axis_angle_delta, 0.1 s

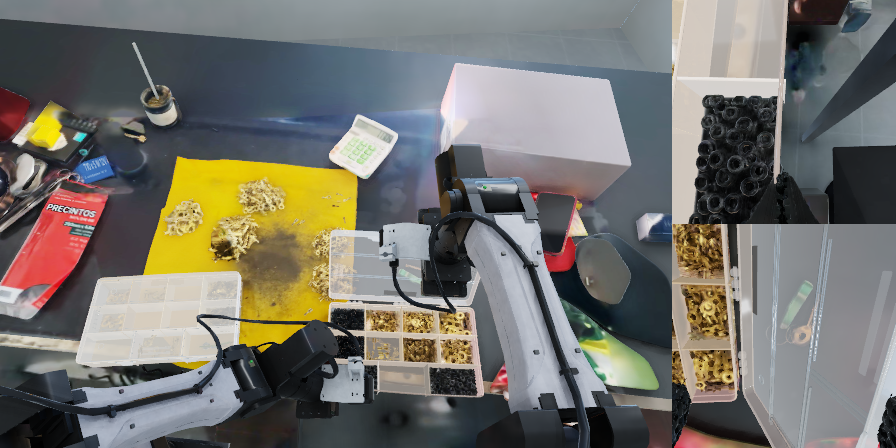R 333 -184 179, 15 2 -99, 99 6 15, 91. L 138 -64 42, 3 -64 -77, -100 -5 1, 2. Camera 42 -37 800, 49 2 -87, 9 -100 2

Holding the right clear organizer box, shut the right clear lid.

right position: -4.7 -0.1 0.1; rotation: -0.23 0.97 -0.11 5.0; gripper: 9.1
left position: 0.0 0.0 0.0; gripper: 0.0
